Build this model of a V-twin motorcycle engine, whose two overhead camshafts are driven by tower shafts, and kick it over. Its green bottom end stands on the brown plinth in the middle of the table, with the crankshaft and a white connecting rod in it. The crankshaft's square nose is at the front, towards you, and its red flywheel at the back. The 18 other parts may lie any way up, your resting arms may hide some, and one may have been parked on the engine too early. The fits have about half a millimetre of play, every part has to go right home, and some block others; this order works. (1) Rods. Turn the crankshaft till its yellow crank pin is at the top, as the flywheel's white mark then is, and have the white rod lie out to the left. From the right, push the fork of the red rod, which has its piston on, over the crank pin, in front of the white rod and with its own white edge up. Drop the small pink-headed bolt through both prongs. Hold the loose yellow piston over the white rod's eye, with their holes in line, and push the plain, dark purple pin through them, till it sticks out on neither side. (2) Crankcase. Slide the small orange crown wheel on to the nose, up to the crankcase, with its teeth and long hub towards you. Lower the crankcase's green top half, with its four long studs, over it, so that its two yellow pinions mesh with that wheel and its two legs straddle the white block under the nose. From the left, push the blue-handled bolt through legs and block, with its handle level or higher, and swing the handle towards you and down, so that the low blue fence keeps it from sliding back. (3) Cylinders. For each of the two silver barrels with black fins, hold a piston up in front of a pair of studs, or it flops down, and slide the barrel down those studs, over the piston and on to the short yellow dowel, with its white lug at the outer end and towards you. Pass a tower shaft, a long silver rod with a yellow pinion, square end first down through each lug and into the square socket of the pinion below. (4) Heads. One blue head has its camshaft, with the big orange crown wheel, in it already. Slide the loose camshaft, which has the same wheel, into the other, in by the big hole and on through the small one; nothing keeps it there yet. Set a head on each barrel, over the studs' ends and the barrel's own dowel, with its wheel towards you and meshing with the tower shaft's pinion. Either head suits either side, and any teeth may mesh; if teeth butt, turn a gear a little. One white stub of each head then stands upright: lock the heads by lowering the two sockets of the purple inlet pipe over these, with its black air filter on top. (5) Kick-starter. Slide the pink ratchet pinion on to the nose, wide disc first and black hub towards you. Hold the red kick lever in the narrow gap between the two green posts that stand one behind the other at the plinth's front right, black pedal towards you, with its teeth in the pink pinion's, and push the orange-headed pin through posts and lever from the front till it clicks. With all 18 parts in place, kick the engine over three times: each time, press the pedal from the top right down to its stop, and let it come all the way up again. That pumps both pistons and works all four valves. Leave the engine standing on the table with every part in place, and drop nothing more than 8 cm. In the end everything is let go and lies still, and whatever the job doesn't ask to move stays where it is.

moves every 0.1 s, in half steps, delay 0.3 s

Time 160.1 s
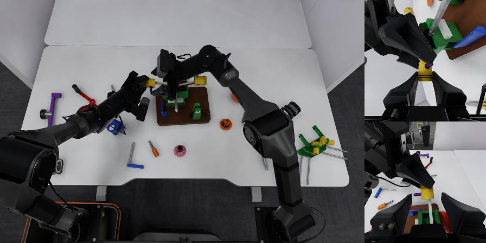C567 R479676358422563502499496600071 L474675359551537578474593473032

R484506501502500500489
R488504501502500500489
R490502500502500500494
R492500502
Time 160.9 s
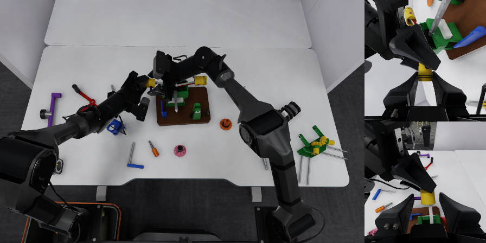C567 R476677358422562501499496600061 L474675359551537578474593473032

hold
R496502500
hold
hold
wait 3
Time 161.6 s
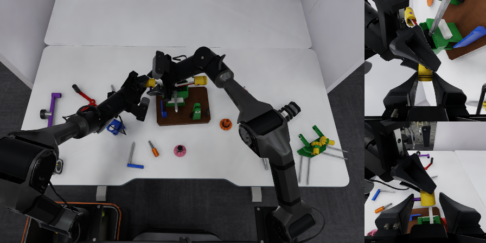C567 R476677358422562502499496600061 L474675359551537578474593473032

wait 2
R502498502500500500495
R502496502500500500495
R502494504500500500493
R502492508500500500493
R502492510500502500493
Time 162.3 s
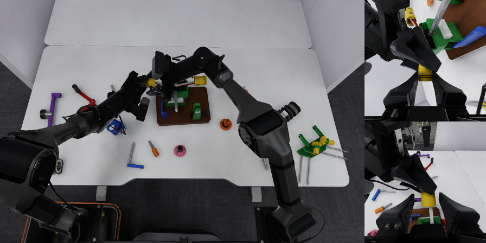C567 R476677358422562501498496600057 L474675359551537578474593473032

R502492510502504500493
R503492512502504502493
R505492512502504502493
R505492512502504502493
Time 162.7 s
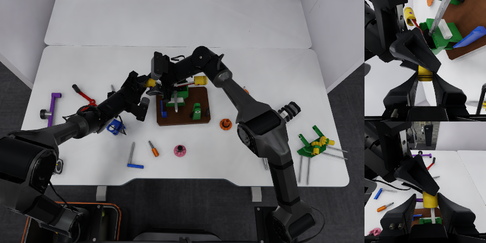C567 R475677357423563499496497600048 L474675359551537578474593473032

R504494510502504502495
R504494510502504502495
R504494508502504502506
R502494508
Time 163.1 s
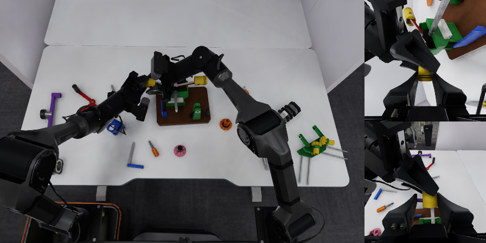C567 R475677357422563499496497600045 L474675359551537578473593474032

R502496508
R502494508
R502496508
R502496508
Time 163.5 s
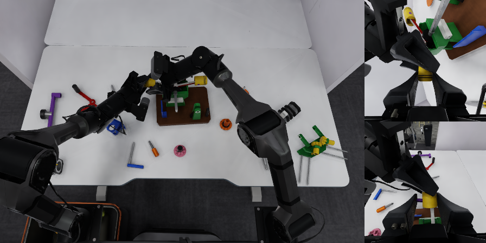C567 R475677357422563500497497600045 L474675359551537578473593474032

R502496506
R502496506
R502496506
R502496506
R502496506
R502498506
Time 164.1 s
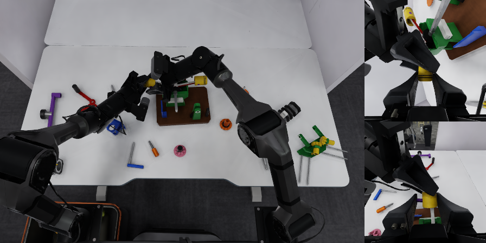C567 R475677357422563500497497600045 L474675359551537578473593474032

R502496506
R502496506
R502498504
R502496504502500500514
R502496504502500500508
R500498498
R491506472494490498494
R491506474494490498493
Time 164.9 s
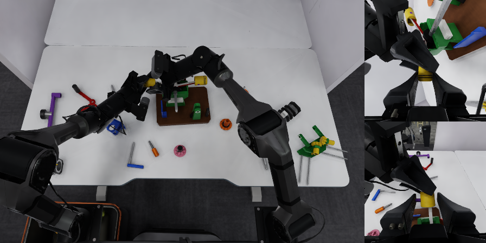C567 R477676362422562506502493600055 L475675359551537578475593473032

R491504476496492498493
R491504480496494498493
R495506484496496498493
R495506488498496498493
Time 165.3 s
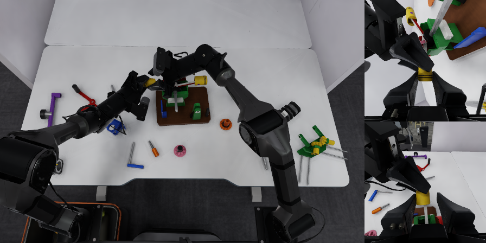C567 R477675360422562504501494600046 L475675359551537578474593473032

R496506490498498498493
R498504494498498498493
R498504496498500498493
R500504498500500500493
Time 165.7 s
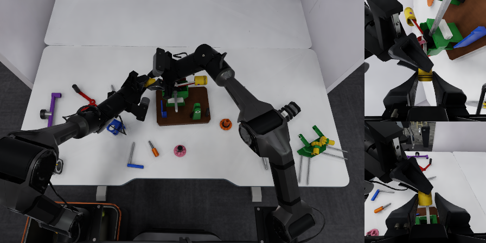C567 R476676359422562502499495600036 L475675359551537578474593474032

R500504500500500500493
R502504500500500500495
R500504500498500500495
R500504500500500500507
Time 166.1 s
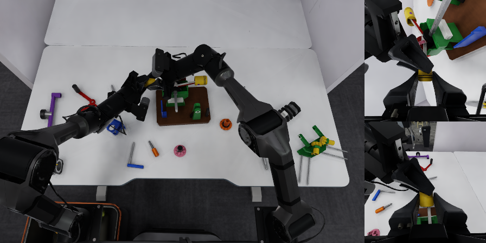C567 R476676359422562502499495600032 L475675359551537578474593474032

hold
hold
hold
hold
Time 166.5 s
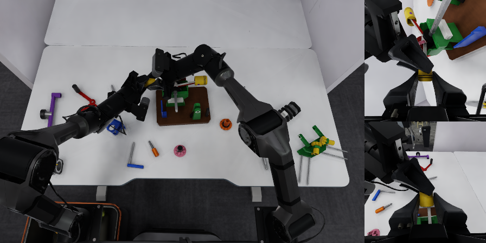C567 R476676359422562502499495600032 L475675359551537578474593474032

R500502500500500500520 L500500500500500500527
R502502500500500500520 L500500500500500500527
R500500502500500500511 L500500502500500500522
R500496502
R500494502
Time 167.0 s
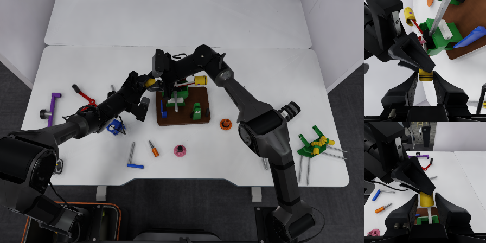C567 R476676358422563501499496600050 L475675359551537578473593474054

R500496502
R500496502
R500496502
R500496502
R500496502
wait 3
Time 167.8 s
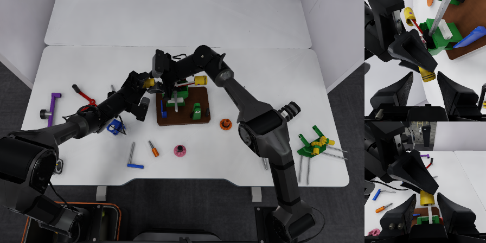C567 R476676358422563502499496600051 L475675359551537578473593474057

hold
R516488499 L489494485
R530478497 L478486469
R541456484496504496500 L476480461496492498500
R547438474492508494500 L476478463494486494500
R535450472490508494500 L483486475494486494500
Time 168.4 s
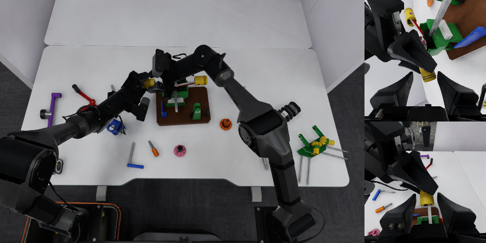C567 R477675359422562502499495600051 L474674358551537578473593474057

R539452472488514493500 L489490479490482490500
R547454474483520489500 L491490478487480489500
R557446475481526487500 L491488476483476487500
R543462484488520491500 L491494480488482491500
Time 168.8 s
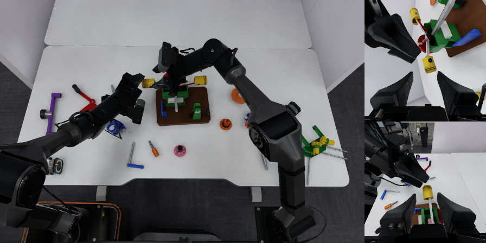C567 R482664356423563505504497600051 L471670354546537581478593470057

R552470493486524491500 L485494477483478489500
R564478503483530489500 L477490471479474485500
R548516498471534485500 L474486461473472479500
R525548487463530484500 L472484455471472475500
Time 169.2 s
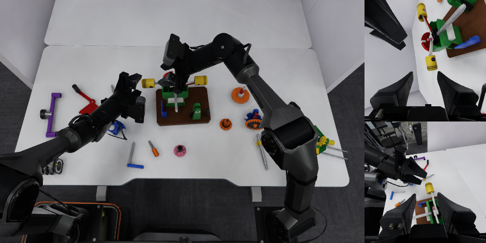C567 R489656354426567510515502599051 L470667352539540583489592462057

R492572466463518486500 L478486457471478475500
R470578449465508486500 L484488459473484477500
R457580440469502487500 L486486463477488479500
R468560456477502489500 L491488476485492485500
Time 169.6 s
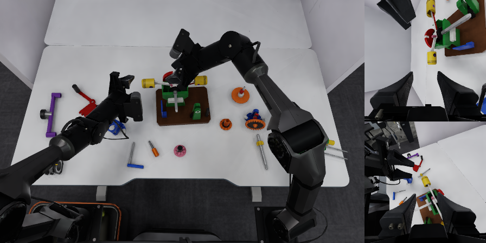C567 R495657354433573512533515593051 L465663347531547583508585449057

R472554453482502491500 L487484481485490483500
R469554447481502489500 L481480481485488483500
R465558440479502487500 L475478475483486481500
R470546449483502489500 L481482481487490485500
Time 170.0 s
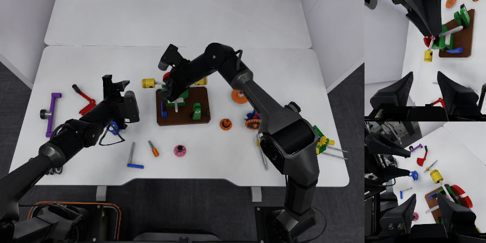C567 R489666345436577502534525591051 L464662342531553579517578440057

R473546445485502489500 L481484479485490485500
R475548437485504487500 L479484477483488483500
R472550427485504485500 L477482473481486479500
R481532445489502488500 L483486481487490485500
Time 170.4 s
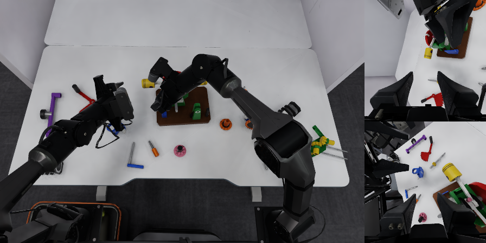C567 R483672336440580496536532588051 L461659339530557576528571435057

R491524442491506486479 L489486481489490481500
R497522436493510482479 L493484478487490477500
R498526424493514478489 L493480474485490473500
R523522433503520474500 L491482470482490467500
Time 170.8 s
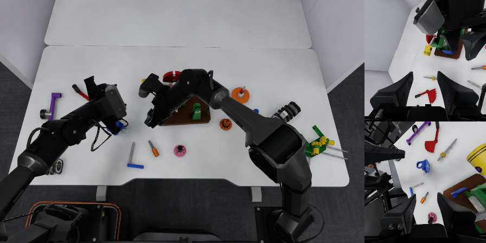C567 R479678326445583490538536585041 L458657336531561573538562432057

R550518450513526469500 L490482468482490461500
R574510490521528469500 L491486470484490459500
R583506522527526473500 L493492472484492461500
R574504534525520479500 L495500474486494469500
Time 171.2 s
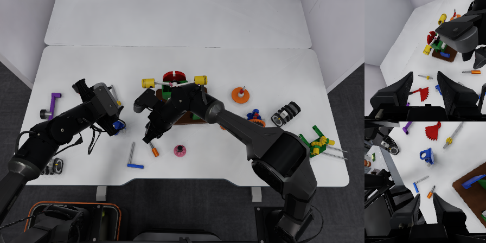C567 R481681314456590494550530581030 L455654333536562570554547430057

R574506542525514479500 L495506474489496471500
R576506548523510479500 L495506474488496469500
R581508552523510477500 L493506476490496466500
R583508552523508475500 L495504476490498466500
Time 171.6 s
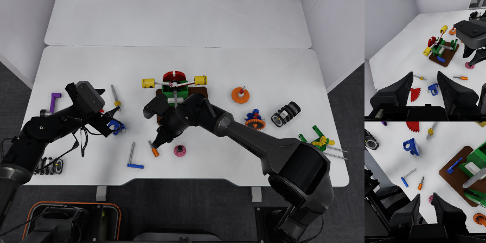C567 R492681317468594510562512578030 L453653330543560568565531431057

R585510552525504475500 L495504474492498464500
R583510550523502475500 L497504476492500466500
R585512550523498471500 L499502478495500470500
R584514548521494469500 L501502482495500474500
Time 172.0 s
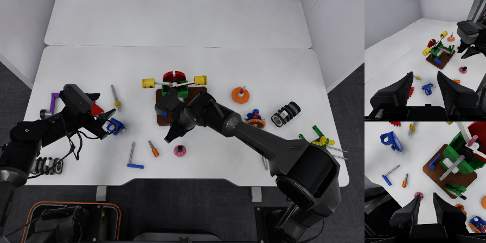C567 R505682325481596523564495576030 L450653328550555567573515433057

R574512538519494471500 L501504484495502480500
R574512536517488469500 L503504488497502486500
R578514536516484465500 L508504492498504492500
R578516534514478461500 L508506494498502494500
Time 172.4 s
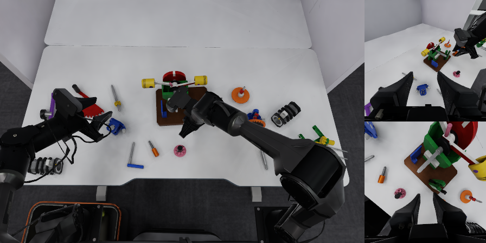C567 R517684332495594532560477577030 L448653326556550567575504434057

R576518530512472459500 L508506494
R563520521508470460500 L508504494
R555520515506470462500 L506504494
R545522510502468464500 L504502496
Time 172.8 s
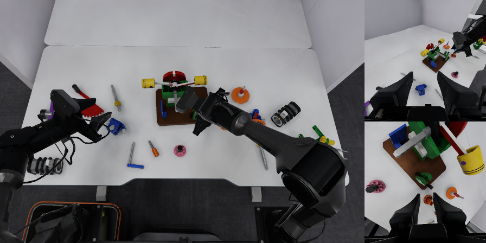C567 R528686337508591540547461580030 L448653325557549566575502434057

R540524506500466464500
R536524502498464464500
R532524498496462464500
R526524495494460466500
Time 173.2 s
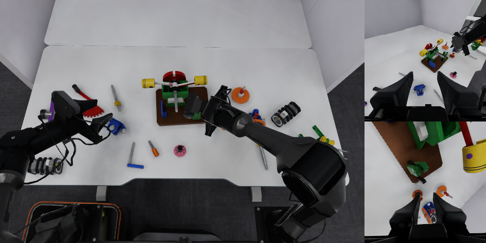C567 R535688339517588544524453585030 L449654324558549565575500434057

R520524493492458468500
R514522489492456468500
R509520488492454468500
R505518484491452470500
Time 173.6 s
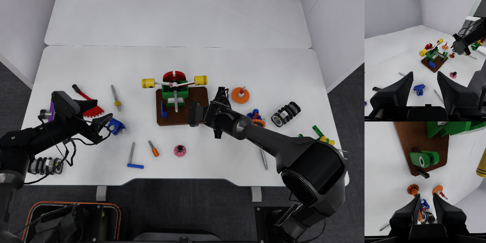C567 R539690339522586546499453588030 L449654324558549565575500434057

R501516482491452470500
R499514480491454474500
R499510482493456476500
R497506482493456478500
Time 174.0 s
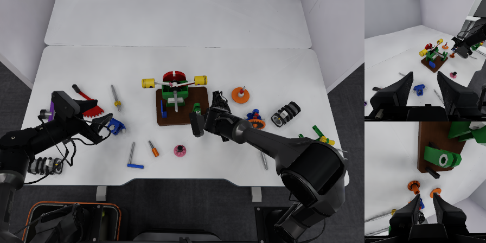C567 R540693337523585547471460587030 L449654324558549565575500434057

R497504484493456480500
R497504484493456480500
R499506484493456480500
R501508486493454480500
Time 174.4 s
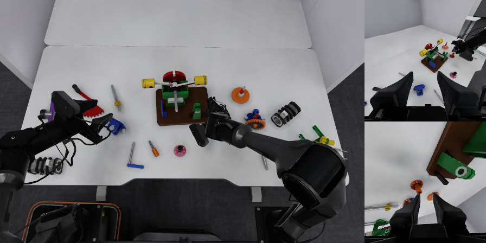C567 R539694334521585548447468579030 L449654324558549565575500434057

R503510488491452478500
R512514491491452476500
R518518495491452474500
R526522501493460476500
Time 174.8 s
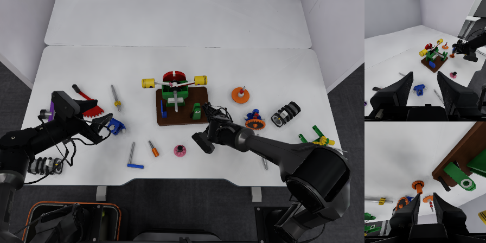C567 R538695332517586548427478565030 L449654324558549565575500434057

R528520505493468480500
R526520505493476482500
R524520503495480484500
R520518499495486488500
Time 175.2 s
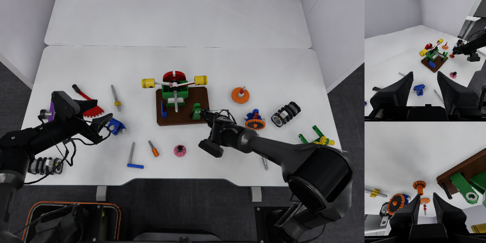C567 R541697332515587548413489548030 L449654324558549565575500434057

R520520497495488488500
R520522497493488488500
R522524497493486486500
R520522497493488488500
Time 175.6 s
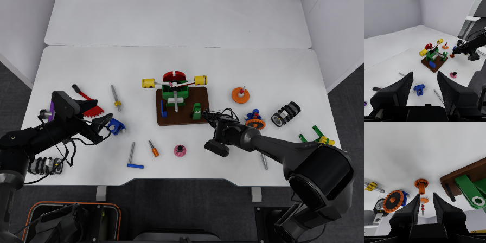C567 R543698334515587548409493541030 L449654324558549565575500434057

R516518495496492490500
R512514495498496494500
R510514494498498494500
R510514494498498494500
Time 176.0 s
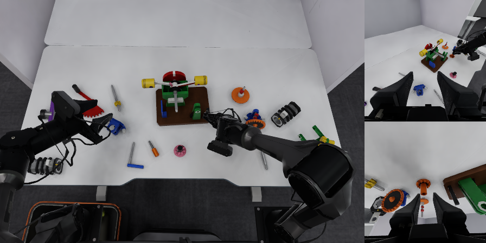C567 R544699334515587547407497536030 L449654324558549565575500434057

R510514494498498494500
R508510496
R504506498
hold
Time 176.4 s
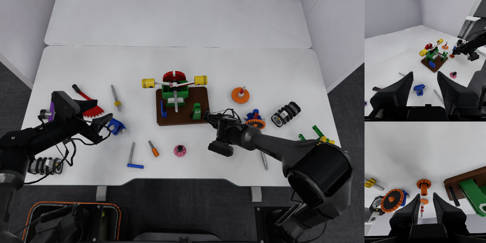C567 R545700334516587547406499534030 L449654324558549565575500434057

hold
hold
hold
R502510506500494500500
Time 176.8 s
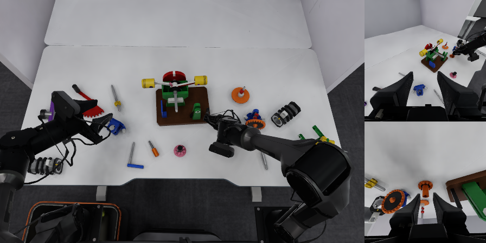C567 R545701333517587547406500534030 L449654324558549565575500434057

R505516512500490500500
R507520514500488500500
R505514512500490500500
R502512510500492500500
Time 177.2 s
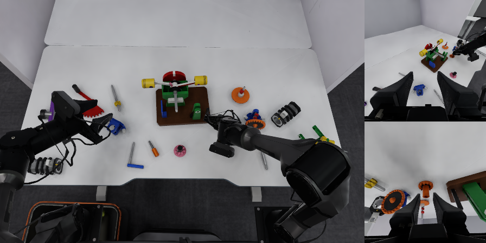C567 R546702334516587547405500532030 L449654324558549565575500434057

R504512510500494500500
R504512510500494500500
R502514510
R502514510
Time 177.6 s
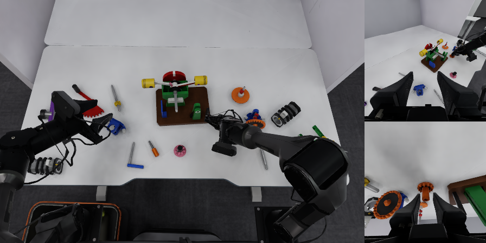C567 R546705336513587547404500527030 L449654324558549565575500434057

R502510506
R500502504
R500498504
hold
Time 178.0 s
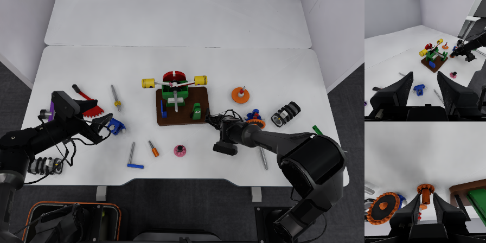C567 R547707337512587547403500525030 L449654324558549565575500434057

R500498502502500500470
R500498502502500500470
R500500502500500500482
R500500500500500500482
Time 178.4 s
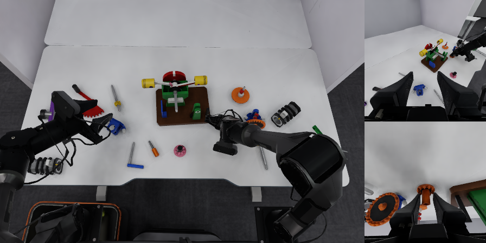C567 R547707337512587548403500525018 L449654324558549565575500434057

R500500500500500500482
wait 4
R500476500
R500452498
R498444498501510514490
R496446498503522526490
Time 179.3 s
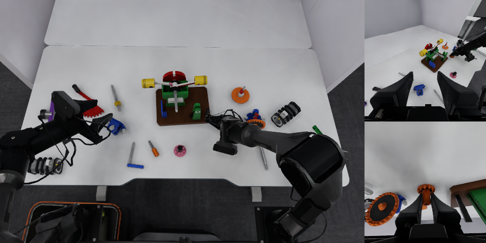C567 R547707337512587548403500525018 L449654324558549565575500434057

R492460496504528534490
R486468495504530538490
R478476491502532540490
R473482487500532540490
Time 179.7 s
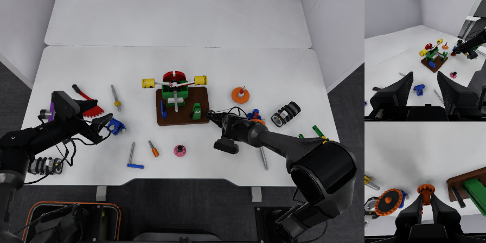C567 R547700336508588547406491533018 L449654324558549565575500434057

R467488484498532540490
R463494482496532540490
R457496480494532542490
R453496480492532542490
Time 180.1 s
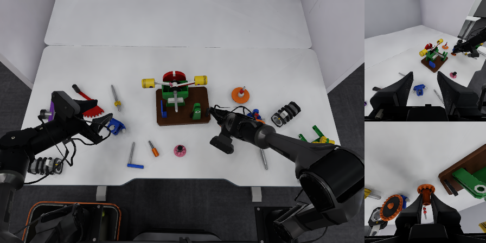C567 R543698334499589546417473548018 L449654324558549565575500434057

R449496482492530542490
R445496483492530542490
R443496485494530540490
R443496485494530540490
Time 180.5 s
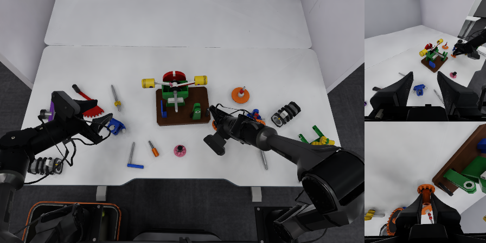C567 R538699331488589543434461564018 L449654324558549565575500434057

R447498489492530538490
R449498490492532538490
R452500492492532538490
R452500492492532538490
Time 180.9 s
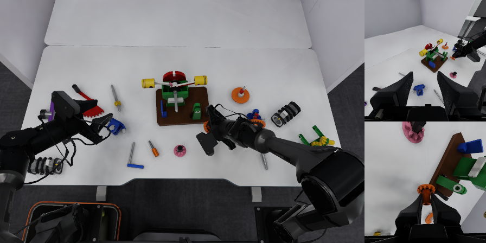C567 R530699329478587543454452574018 L449654324558549565575500434057

R452498494492532538490
R452496494492534538490
R452494492490534541490
R454494492490532541490
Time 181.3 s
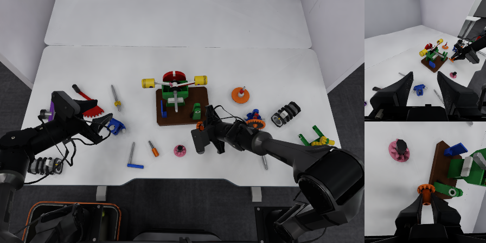C567 R523699328469584544478449583018 L449654324558549565575500434057

R453492490488532541490
R453492490486532541490
R455490490486530541490
R455488488486530543490
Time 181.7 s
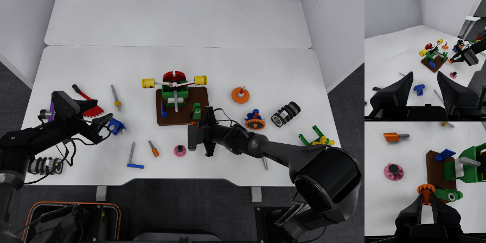C567 R517699327460580546503451587018 L449654324558549565575500434057

R457486490486528541490
R461484490486528539490
R466484494486530539490
R470482497486534539490
